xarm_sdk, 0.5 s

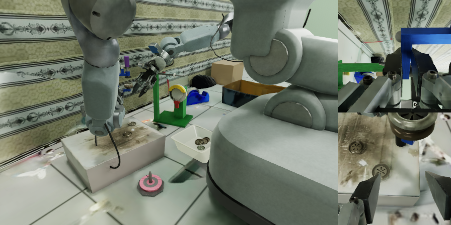R 463 164 224, -3 75 -66, 100 4 0, 51. L 483 226 251, 71 -71 -1, 0 -1 100, 10. Camera -261 684 518, 64 -65 -40, -71 -70 0
right.set_servo_cartesian([463.4, 164.1, 224.3, 179.6, -49.0, 92.5])
right.set_gripper_position(424)
left.set_servo_cartesian([483.2, 225.9, 250.8, 90.3, -0.4, 45.0])
left.set_gripper_position(83)

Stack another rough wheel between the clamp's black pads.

right.set_servo_cartesian([407.5, 185.8, 156.7, 180.4, -49.9, 75.4])
right.set_gripper_position(431)
left.set_servo_cartesian([483.2, 226.0, 250.7, 90.2, -0.3, 45.0])
left.set_gripper_position(0)
